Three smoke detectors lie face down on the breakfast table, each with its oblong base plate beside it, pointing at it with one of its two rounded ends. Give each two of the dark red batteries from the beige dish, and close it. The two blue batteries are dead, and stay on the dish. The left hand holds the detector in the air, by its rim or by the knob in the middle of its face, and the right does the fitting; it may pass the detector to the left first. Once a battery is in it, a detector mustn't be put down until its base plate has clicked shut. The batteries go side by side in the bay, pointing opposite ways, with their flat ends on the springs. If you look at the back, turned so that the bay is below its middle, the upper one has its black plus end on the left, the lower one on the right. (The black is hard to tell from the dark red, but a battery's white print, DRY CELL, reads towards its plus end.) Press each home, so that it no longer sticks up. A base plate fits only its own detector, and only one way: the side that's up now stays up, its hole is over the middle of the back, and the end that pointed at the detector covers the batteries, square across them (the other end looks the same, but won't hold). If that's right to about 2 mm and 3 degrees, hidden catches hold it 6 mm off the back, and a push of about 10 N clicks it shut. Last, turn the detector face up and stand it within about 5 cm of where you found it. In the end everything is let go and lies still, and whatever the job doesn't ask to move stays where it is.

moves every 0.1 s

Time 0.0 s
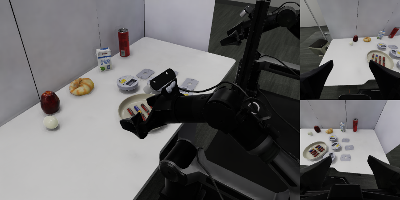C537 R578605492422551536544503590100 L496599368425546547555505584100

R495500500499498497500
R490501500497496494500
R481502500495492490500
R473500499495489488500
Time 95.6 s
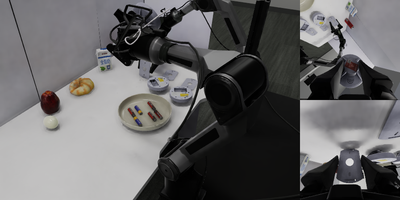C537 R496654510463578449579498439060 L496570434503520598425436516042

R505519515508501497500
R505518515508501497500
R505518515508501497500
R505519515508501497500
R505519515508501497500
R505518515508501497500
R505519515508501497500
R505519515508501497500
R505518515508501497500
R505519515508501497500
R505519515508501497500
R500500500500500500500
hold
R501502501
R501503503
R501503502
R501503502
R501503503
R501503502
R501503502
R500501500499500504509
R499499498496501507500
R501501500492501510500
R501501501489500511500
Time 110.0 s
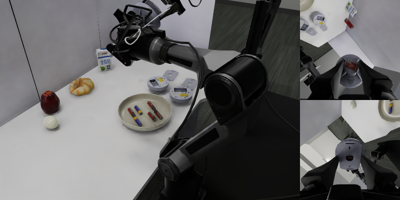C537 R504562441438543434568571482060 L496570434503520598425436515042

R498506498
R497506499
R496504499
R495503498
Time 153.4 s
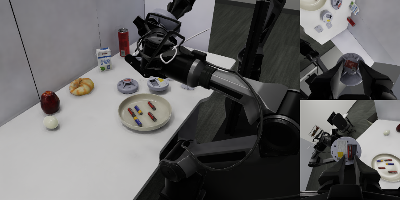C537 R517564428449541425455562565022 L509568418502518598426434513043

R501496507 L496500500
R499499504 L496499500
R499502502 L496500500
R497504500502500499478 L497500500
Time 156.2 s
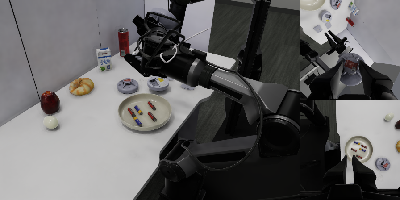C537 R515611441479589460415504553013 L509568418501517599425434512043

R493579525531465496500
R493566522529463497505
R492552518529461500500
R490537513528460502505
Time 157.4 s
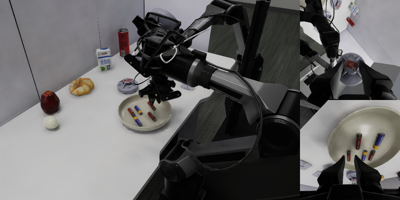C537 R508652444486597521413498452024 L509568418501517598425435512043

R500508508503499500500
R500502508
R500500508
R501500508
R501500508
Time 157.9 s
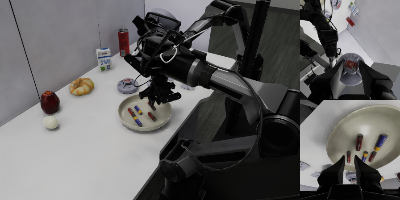C537 R508653445486597522413498451024 L509568418501517598425435512043

R501500507
R500500504
R500500503
R500500502
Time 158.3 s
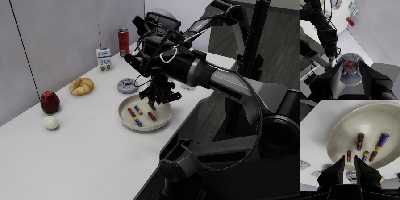C537 R508654445486596523413499450024 L509568418501517598425435512043

R500500502
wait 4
R500507502500501500500
R499514504500503500500
R499517503
R499517501
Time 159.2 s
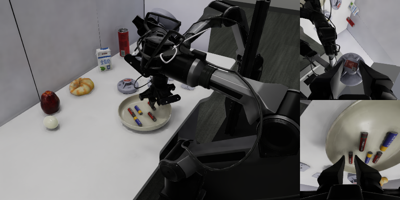C537 R508657447487596524412500453024 L509568418501517598425435512043

R498512499
R498508498
R498505498
R499503499
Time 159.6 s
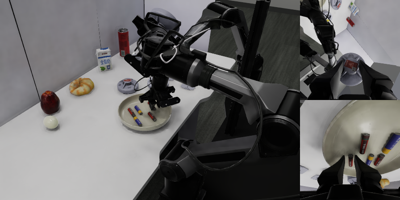C537 R508659447487596524412500453024 L509568418501517598425435512043

R499503499
R499502499
R499502499
R499502499
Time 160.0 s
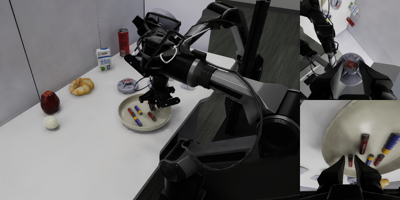C537 R508659447487596524412499453024 L509568418501517598425435512043

hold
hold
hold
hold
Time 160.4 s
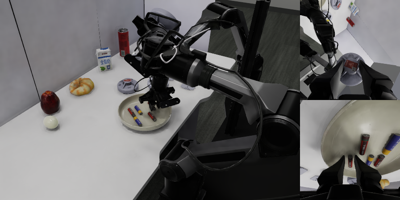C537 R508660447487596524412499453024 L509568418501517598425435512043

R500500500500500500476
R500499500500500500476
R500500500500500500488
R500500500500500500488
R500500500500500500488
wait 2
R500495500
R500491500
R499480499499501500490
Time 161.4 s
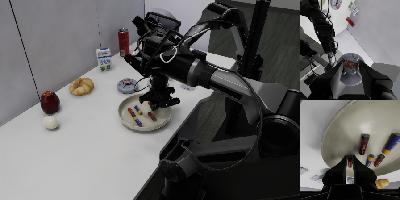C537 R508660447487596524412499453013 L509568418501517598425435512043

R498468498498502501490
R497453494489510502490
R496443490480516503490
R494442486471524504490
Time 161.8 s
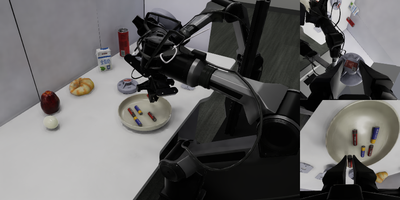C537 R506647445486598513407492465013 L509568418501517598425435512043

R493444484466528505490
R492445486464531505490
R490444488463532505490
R493438495464534503490
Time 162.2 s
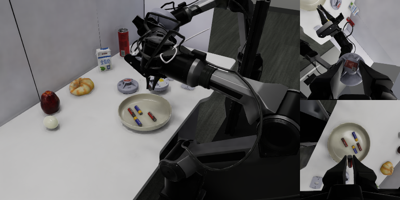C537 R503630442482597481402482504013 L509568418501517598425435512043

R498433501465534501490
R511426505466535497490
R522423507466535493490
R526420503465533491490
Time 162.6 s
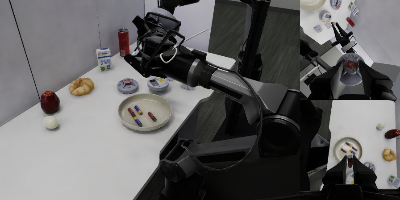C537 R504607445470586458413494549013 L509568418501517598425435512043

R525418499464532491490
R520416493462529492490
R516412490461528494490
R513413486461524496490
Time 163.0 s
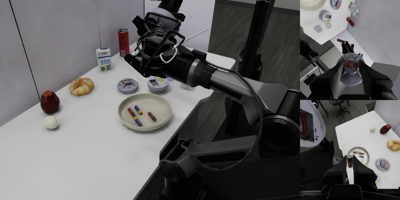C537 R509582445459568439437527573013 L509568418501517598425435512043

R511416484461521496490
R506429479465516497490
R501441475469513498490
R495462474479508500490
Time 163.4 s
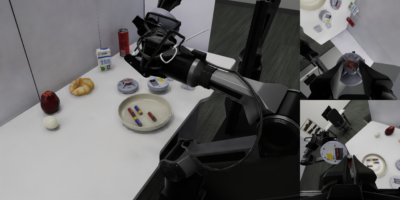C537 R510563439449548428455556569013 L509568418501517598425435512043

R493478474487504502490
R496486482494501503490
R497490490497500502490
R499493494
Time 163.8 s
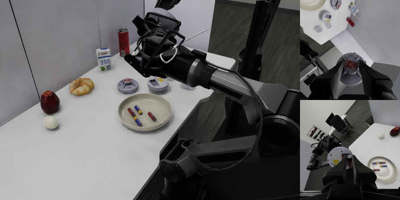C537 R509560434447543427457561567013 L509568418501517598425435512043

R499493496
R500493497
R500493497
R500495497
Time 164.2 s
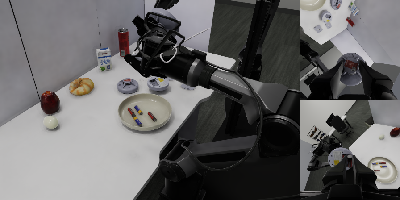C537 R508560434447542427456561566013 L509568418501517598425435512043

R500496498
R500498498
hold
hold
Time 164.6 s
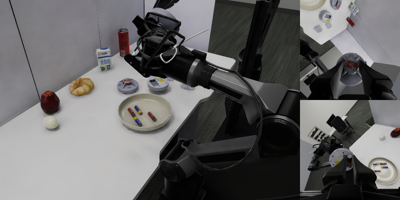C537 R508559433447541426456561566013 L509568418501517598425435512043

hold
hold
R501500500498503501490
R502501499495505501490
R502503497495506503490
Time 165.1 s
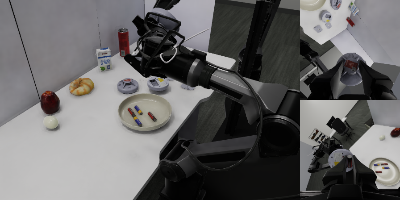C537 R508560433444539427458563565013 L509568418501517598425435512043

R503502496495506505490
R500503493497504505490
R496505491499502503490
R499507493
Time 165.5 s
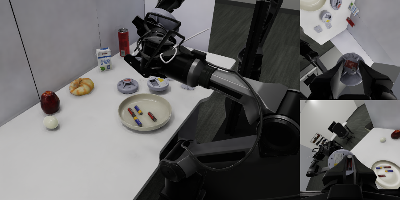C537 R507561430439534428458563565013 L508568418501518598425435512043

R503510495
R510516496
R516519494
R517517494 L501498500
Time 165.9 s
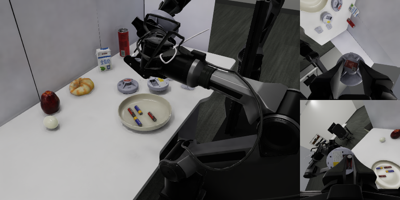C537 R508564430437532429459563566013 L508569418501519598425435513043

R516516494 L501497500
R513514494502496498490 L500496500
R511514493503495496490 L499496500
R508514492505491493490 L498496500
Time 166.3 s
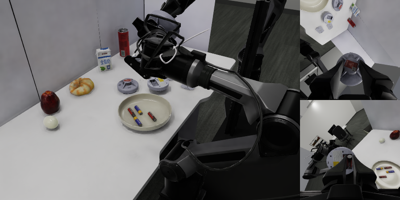C537 R509564430435530430459563566013 L509569418502519598425435514043

R507514491507488489490 L498496500
R507515490508487487490 L499496500
R507516490508488486490 L499496500
R508517491506491489490 L499497500
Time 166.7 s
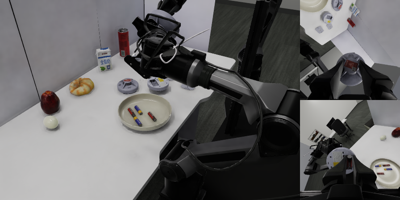C537 R508564429443539428458562566013 L508569418501519598425435513043

R509517492504493491490 L499498500
R510518493503494492490
R510518492502494493490
R510518493502494493490
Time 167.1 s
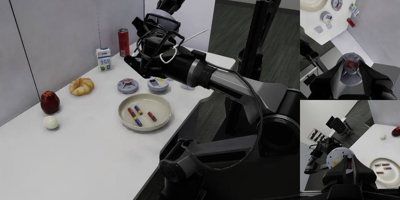C537 R508564429444540427458562566013 L508569418501519598425435513043

R510518493502494493490
R504510495502495494490
R498502498502496495490
R495497499502497496490 L499498500
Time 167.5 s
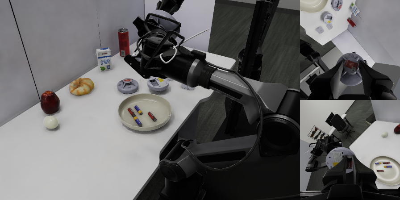C537 R508564428449543426458562566013 L509569418502519598426434514043

R493495501501498497490 L499498500
R495495501
R498496501
R499497501
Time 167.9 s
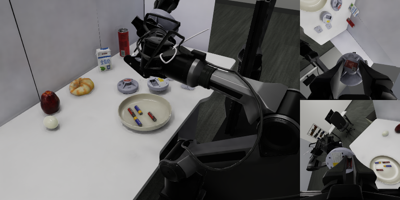C537 R507564428451545425458563566013 L508569418500518598425435512043

R499497501
R499497501
R499497501
R499497501
R499498501
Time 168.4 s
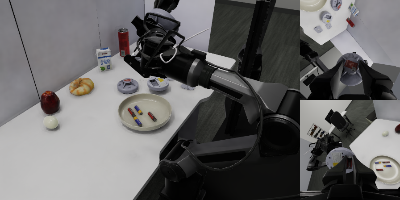C537 R507563428451545425458563566013 L508568418500518598425435512043

R499498501
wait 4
R499499500500501501514
R499499500500501501509
R499499500500500501506
L501502500
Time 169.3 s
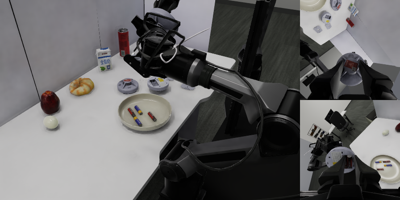C537 R507564428452546425459564565022 L508568418500518598425435512043

L501502500
hold
R507495507500501503500
R514491513501502505500
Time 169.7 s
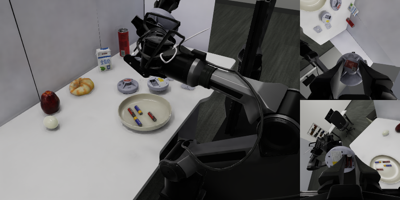C537 R508564428452546425458563566022 L508568418500517598425435512043

R516491514500502504500
R515488514500502504500 L501502500
R510491510499502503500 L500502500
R506494506 L500502500
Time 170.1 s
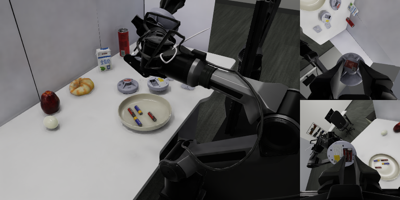C537 R512564431451546426457561566022 L508568418500517599425435511043

R502495503
R500494502
R498494500499502503478
R496494499499502503478
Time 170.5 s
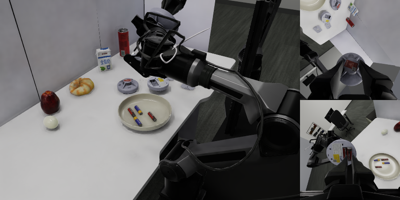C537 R512564430452546426457561566004 L508568418500517599425435511043

R493496496499502503493
R490498494499502502500
R484504492499503502500
R480508491499503502500
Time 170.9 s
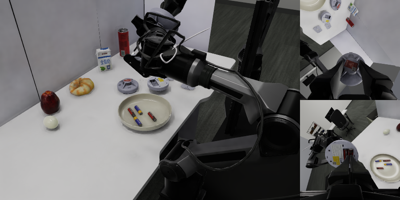C537 R511566427452546425456562565000 L508568418500517598425435511043

R480509493499503503500
R480509495499503503500
R485507495499502502500 L505498501
R489505496 L507497501501504499490
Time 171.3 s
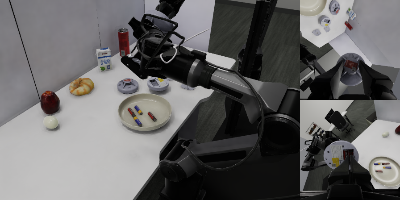C537 R507568426450545426455560566000 L505569417495519598426434509043

R492504496 L510496501502505499490
R493504496 L511496501502505499490
R494504496 L511496501502505498490
R494504496498502499500 L511496501502505498490
R505492505 L511496501502505498490
R516480514 L511495501502505498490
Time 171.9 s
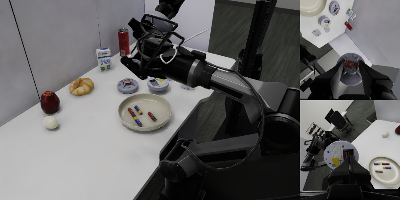C537 R508568426450545426455560566000 L505569417496519598425434510043

R527484516 L511495501502505499490
R533489517 L506497501
R530495515 L495500500
R526497513 L490501500499495502490
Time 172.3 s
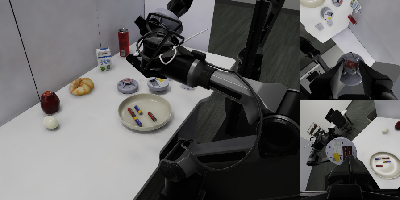C537 R517566430451545426457561566000 L511568418505517598425435515043

R515495509 L489501500499495501490
R508493506 L491501500499496501490
R503493505 L494502500
R502493505 L497502500
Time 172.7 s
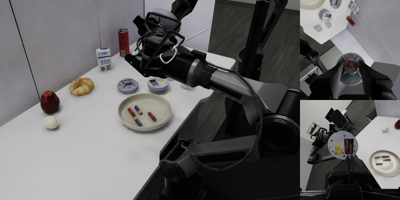C537 R520567431451545425456561566000 L509568418502517599426434513043

R502493505 L498501500
R502492505
R501494503
R501496502
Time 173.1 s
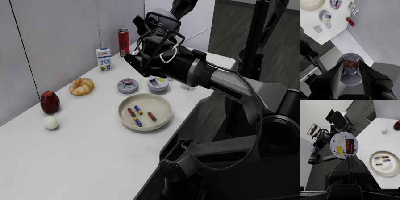C537 R520565432450544426456561566000 L509568418501517598426434513043

R500498501
hold
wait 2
R503502511500503496500
R506505522499506492500
